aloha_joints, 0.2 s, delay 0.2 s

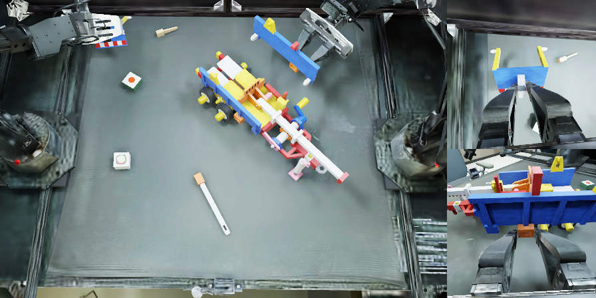R joints -69 25 24 64 91 -141, 205 -177 107, -66 70 -27, 73 69 -2, 24. L joints 49 -16 50 -139 -30 102, 287 311 97, 59 -9 -80, 4 -99 14, 11. Camera -362 5 993, 35 0 -93, 1 -100 0
[0.859, -0.280, 0.879, -2.425, -0.531, 1.781, 0.18, -1.200, 0.438, 0.422, 1.110, 1.595, -2.468, 0.39]

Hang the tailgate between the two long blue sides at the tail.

[0.781, -0.240, 0.848, -2.295, -0.329, 1.637, 0.00, -1.200, 0.438, 0.422, 1.110, 1.595, -2.468, 0.00]
